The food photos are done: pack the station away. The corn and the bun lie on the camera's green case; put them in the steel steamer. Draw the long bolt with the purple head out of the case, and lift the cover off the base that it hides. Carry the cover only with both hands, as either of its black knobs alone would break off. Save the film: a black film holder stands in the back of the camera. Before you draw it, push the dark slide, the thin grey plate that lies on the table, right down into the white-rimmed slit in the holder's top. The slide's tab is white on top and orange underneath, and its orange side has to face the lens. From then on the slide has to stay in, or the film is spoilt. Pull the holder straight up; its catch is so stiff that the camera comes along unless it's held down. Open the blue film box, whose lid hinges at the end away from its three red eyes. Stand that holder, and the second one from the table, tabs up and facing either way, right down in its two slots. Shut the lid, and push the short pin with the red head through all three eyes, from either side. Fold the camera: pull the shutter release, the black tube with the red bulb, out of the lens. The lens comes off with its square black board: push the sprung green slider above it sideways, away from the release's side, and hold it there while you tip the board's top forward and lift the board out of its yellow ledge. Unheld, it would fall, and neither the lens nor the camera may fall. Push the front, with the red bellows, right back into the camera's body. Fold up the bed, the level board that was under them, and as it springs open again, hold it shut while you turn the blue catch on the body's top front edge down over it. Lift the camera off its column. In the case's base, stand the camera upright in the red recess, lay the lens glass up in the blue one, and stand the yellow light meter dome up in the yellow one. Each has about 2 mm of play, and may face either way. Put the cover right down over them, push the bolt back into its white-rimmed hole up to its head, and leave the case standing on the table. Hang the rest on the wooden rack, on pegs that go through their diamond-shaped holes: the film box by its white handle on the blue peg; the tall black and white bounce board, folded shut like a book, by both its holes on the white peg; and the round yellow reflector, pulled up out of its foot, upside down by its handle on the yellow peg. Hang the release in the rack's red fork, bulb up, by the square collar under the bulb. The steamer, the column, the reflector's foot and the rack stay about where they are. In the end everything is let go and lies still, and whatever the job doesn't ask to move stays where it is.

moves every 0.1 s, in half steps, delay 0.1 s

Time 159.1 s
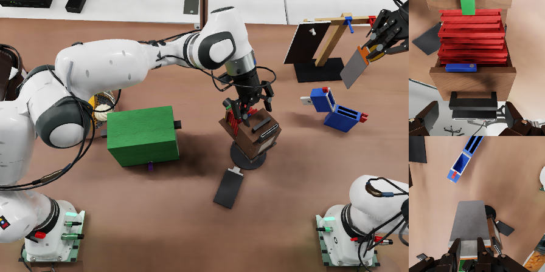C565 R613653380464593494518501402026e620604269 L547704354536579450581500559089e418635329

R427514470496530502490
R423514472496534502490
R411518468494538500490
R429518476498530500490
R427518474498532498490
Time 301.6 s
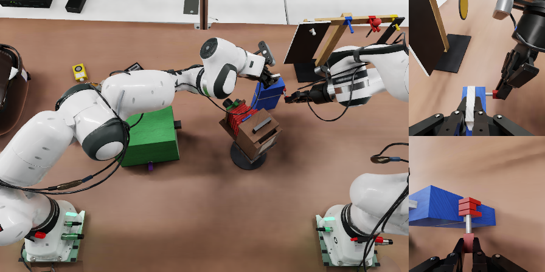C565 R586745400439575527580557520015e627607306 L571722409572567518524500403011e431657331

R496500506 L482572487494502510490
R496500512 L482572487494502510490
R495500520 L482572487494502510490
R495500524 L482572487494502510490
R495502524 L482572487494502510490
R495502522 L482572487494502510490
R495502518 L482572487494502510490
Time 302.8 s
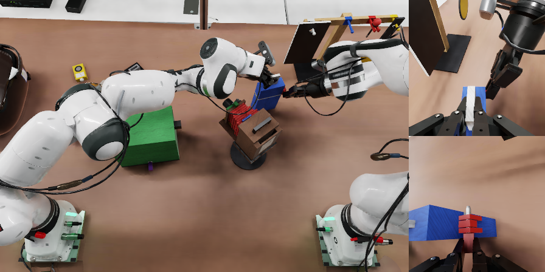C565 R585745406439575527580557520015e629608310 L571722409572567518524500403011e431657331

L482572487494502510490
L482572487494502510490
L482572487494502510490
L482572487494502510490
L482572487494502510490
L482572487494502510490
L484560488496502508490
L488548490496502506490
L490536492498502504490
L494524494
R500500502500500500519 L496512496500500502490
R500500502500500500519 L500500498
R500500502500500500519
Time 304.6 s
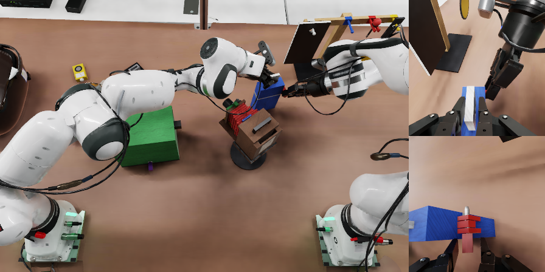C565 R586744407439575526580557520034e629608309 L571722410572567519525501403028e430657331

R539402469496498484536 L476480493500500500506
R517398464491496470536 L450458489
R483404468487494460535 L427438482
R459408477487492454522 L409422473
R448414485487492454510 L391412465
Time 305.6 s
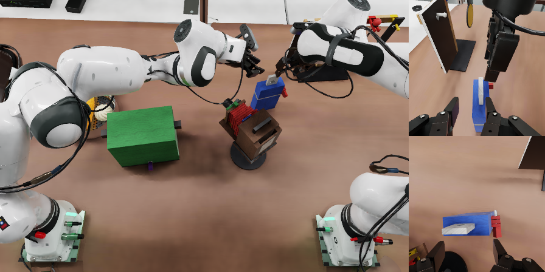C565 R575711408478597511596519522070e617604292 L551700408573566520525501403040e414630328

R486474506485496478500 L403452467
R494486504486496484500 L423466468
R498492502486498486500 L437474474
R504498498488498490500 L453484479
R502510496488498492500 L467490481
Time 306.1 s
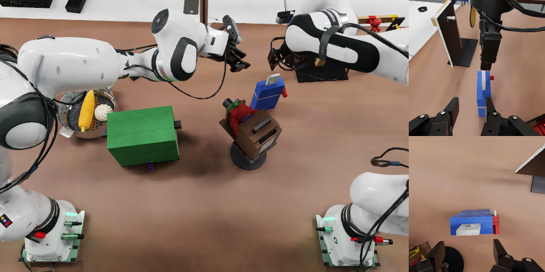C565 R570704410491599507597507523070e619605298 L538691406572567520525502403040e404619322

R502520492490498490500 L476494483496502498500
R500526490490498490500 L482494485496502498500
R498526488490498490500 L482494487496502496500
R496524488490498490500 L482492489
R498522490490496490500 L482494491
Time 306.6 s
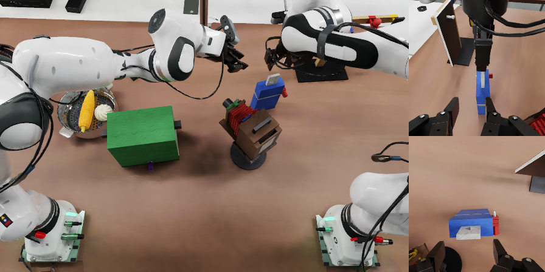C565 R569707411496600505597503524070e622606304 L536691405572567520525502403040e402618321

R498520490490496490500 L486494492
R502516488492498494500 L492496494
R504510488492498496500 L498498496
R508506486492498496500
R510504486494498494500 L504502502
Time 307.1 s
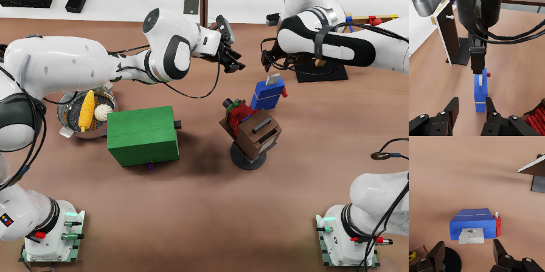C565 R567709412498600503597501524070e623608308 L534690403572566518524500403040e400616320

R510504486494498494500 L504502504
R510504484494498496500 L504502504
R508504488 L504502504
R506502492 L504502504
R504502496 L504502504
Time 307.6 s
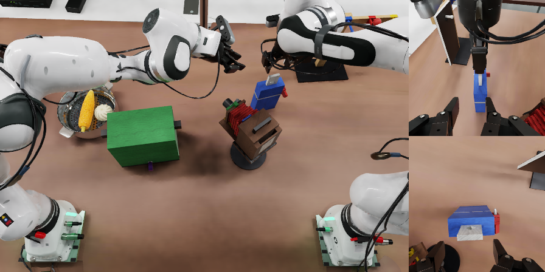C565 R568710410500600500597500525070e623608309 L534690403572566518524500403040e400616320

L504502504
L504502504
L504502504
L504502504
L504502504
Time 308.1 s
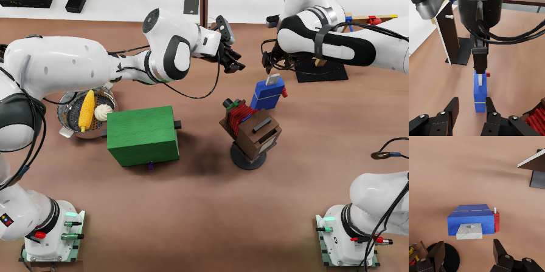C565 R568710410500600500597500525070e624608309 L534690403572566518524500403040e400616320

L504502504
L504500504
L504500504
L504498504
L504498504
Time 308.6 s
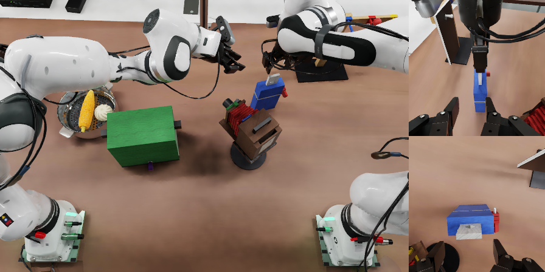C565 R568710410500600500597500525070e624608309 L534691403572567518524500403040e400616320

L504496504
L504498504
hold
hold
hold
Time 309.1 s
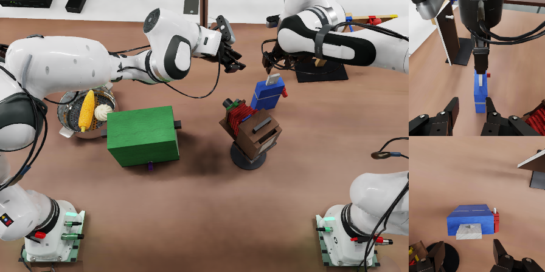C565 R568710410500600500597500525070e624608309 L534690404573566518524500403040e401616320

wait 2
R498516500
R496534502
R496548502
R496556504
R496552502
R496546502
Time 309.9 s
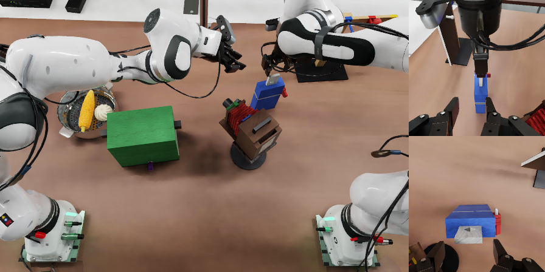C565 R568714410499600498596501527070e625609312 L534690404573566518524500403040e401616320

R496538502504504496500
R496532502506504496500
R498530500506504496500
R500530500506504496500
R502530500506504496500
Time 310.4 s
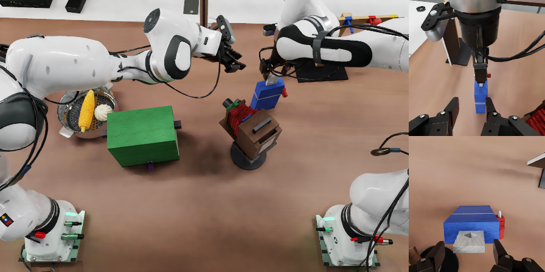C565 R568720410499600498596502527070e626610315 L534690404573566518525500403040e401616320

R500530502506504498500
R500524502504504498500
R500520502504504498500
R500514502504504496500
R500512502506504496500
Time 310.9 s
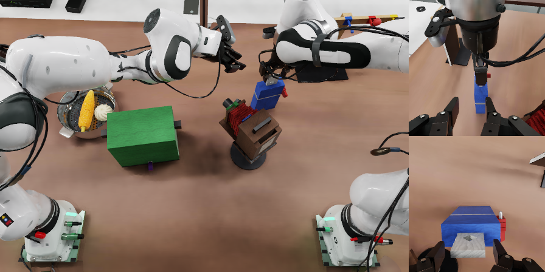C565 R568722410499600498596502527070e627611316 L534690404573566518525500403040e401616320

R500510502506504496500
R500510502506504496500
R502508500504504498460
R502506500502502498460
R504502500502502498460
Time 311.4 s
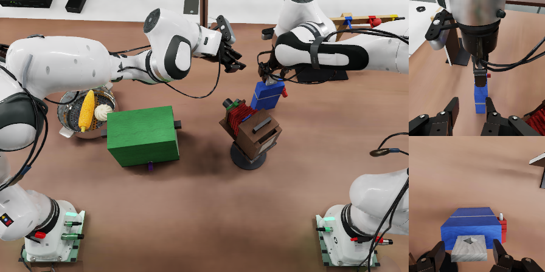C565 R567724410500600499597501526062e626611316 L534690404573566518525500403040e401616320

R504498500502500498460
R502498500502500500460
R502498500500500500460
R502498500500500500460
hold
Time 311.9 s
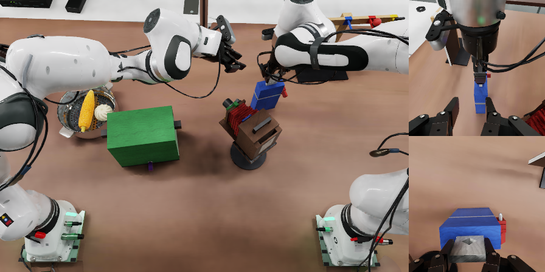C565 R568724410500600500597500525045e626611316 L534690404573566518524500403040e401616320

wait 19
R502470498 L482504485494486508500
R504440500 L465506469490474516500
R532432505500502500490 L453504457489466520500
R556428514500504500490 L442496448489464520500
R571436520 L437490448488464516500
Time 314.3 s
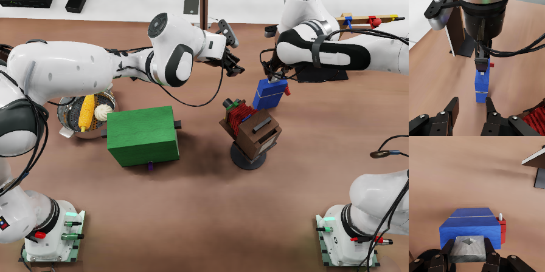C565 R571720411501600500597499525045e625609313 L533693401565572524534500406040e401615317

R579450524498506502490 L427490448488464516500
R579460524496506504490 L420494446488464516500
R579466524496506504490 L416496442486464516500
R550474517496504504490 L431496456488474512500
R548474517496504504490 L425494450490476512500
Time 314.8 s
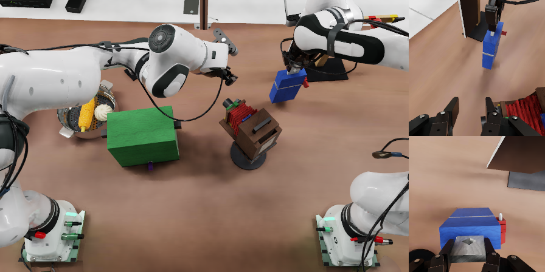C565 R588713415502600501598498520045e625607307 L524692392553579532553499415040e396610308

R550470517496504504490 L416494446492472514500
R563466520496504504490 L406494435490468516500
R549468519498502506490 L420490446492474512500
R551466521498502506490 L416486444494474510500
R555466522496504506490 L410488445494472510500
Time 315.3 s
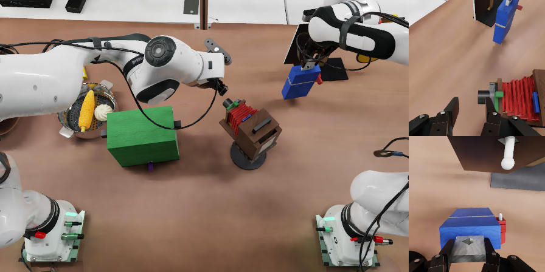C565 R601710418502600501599497517045e627607306 L515692382542583536564501423040e388606302

R563464524496504504490 L404492439494468512500
R549470521496502506490 L419492448496474510500
R551470525496502506490 L418490444498474510500
R555470524496504506490 L414490442498472510500
R563468528496504506490 L408490437500470512500
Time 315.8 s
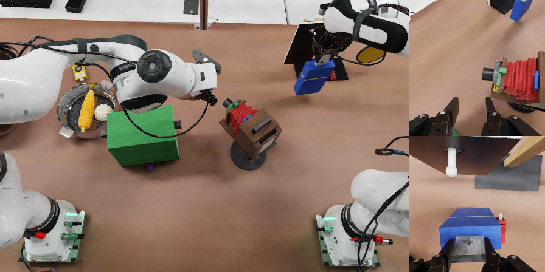C565 R614707421503600501599497514045e628607306 L504692372532586539574503433040e379603297

R549474525496502506490 L421488450500476510500
R551474529496502506490 L419488450502474508500
R555476530496504506490 L413492450502472510500
R565476534496504506490 L406494445504468510500
R551482533496502508490 L421492456504474508500
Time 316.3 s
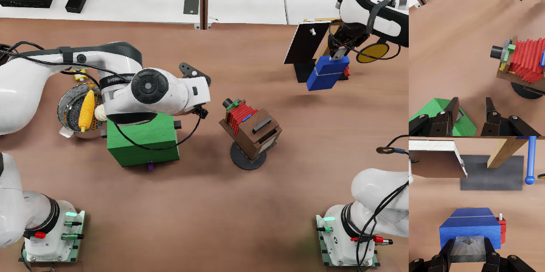C565 R626703423503600501599497510045e631607306 L493693360521589541583507444040e371601293

R555484540496502508490 L421492456506472508500
R555486548496502508490 L415496454508470510500
R564484554496502506490 L409502449508466510500
R551488551496500506490 L423498462508472508500
R540494557494500504490 L423502464510472508500
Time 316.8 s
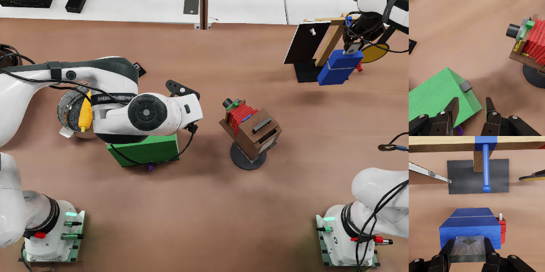C565 R638699427502600502600498506045e634608308 L482695349509590544589512457040e365601288

R526498565494498504490 L419506464510470508500
R518500574 L413514456512466510500
R510502566 L427508468510472508500
R503504552 L433520472512474506500
R501506536 L435532476512472506500
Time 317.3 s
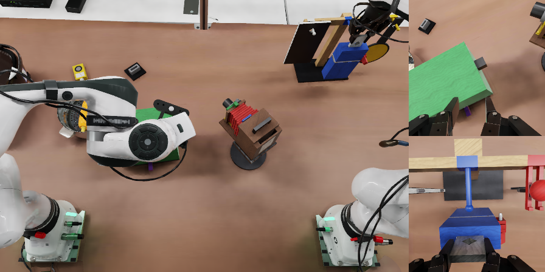C565 R643698435500600501600499507045e639611315 L471700339497589546594518471040e361601285

R503504526 L433548474512470508500
R503502520 L446534484512476506500
R503502520 L458544493512480506500
R503502520 L466556501512480506500
R501500520 L468572503512478508500
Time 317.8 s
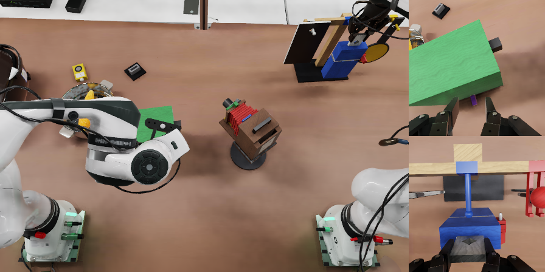C565 R643698436501600499600500507045e641613318 L463709332489587548596522483040e362601283

R500498516 L478562507510482506500
R500496508 L486568508510482506500
R500496502 L490574508510482504500
R498496498 L490584506510482504500
R498496496 L492570508508486502500
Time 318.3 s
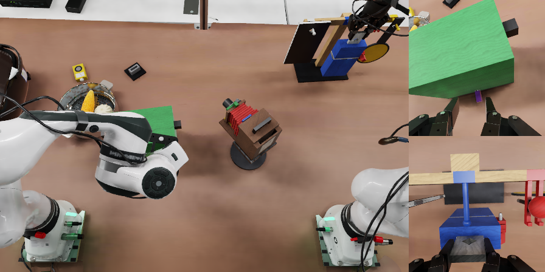C565 R644699439499600499600501507045e643615321 L459723330481585549596526493040e370601285

R498498494 L492574506508486502500
R500498494 L492576506510484502500
R502498494 L490584506510482504500
R502498494 L494568506508486502500
R502498494 L494574508508486502500
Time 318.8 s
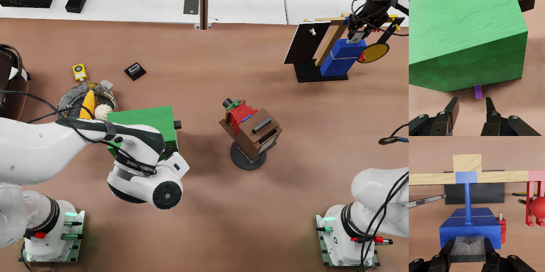C565 R643699439499600499600501507045e643615321 L456737328475583550596529501040e381603290

R502498494 L494572512508486502500
R502498494 L496572514508486502500
R502500494 L498568514508486502500
R502500494 L506546516506490500500
R502502496 L509536522506492500500
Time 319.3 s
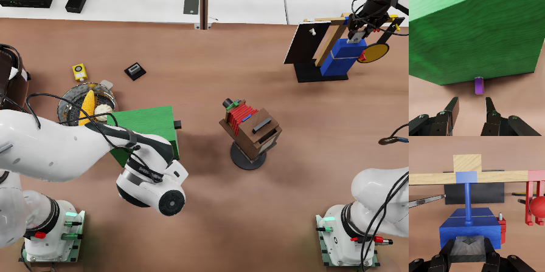C565 R643698439499600499600501507045e643614321 L452751327469581550595531507040e392606294

R502504496 L507528528506494498500
R502504496 L505524530506494498500
R502502498 L503522530506494498500
L503522528506494498500
L503520528506494498500
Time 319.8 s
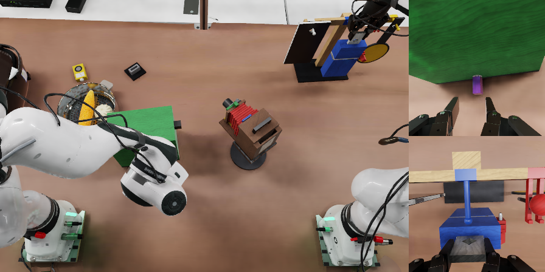C565 R643698438500600499600500507045e643614320 L452756328468581550594532509040e397608297

L505520526506494498500
L505520528504494498500
L505518526504496496500
L507512526504496496500
L507506524506496498500
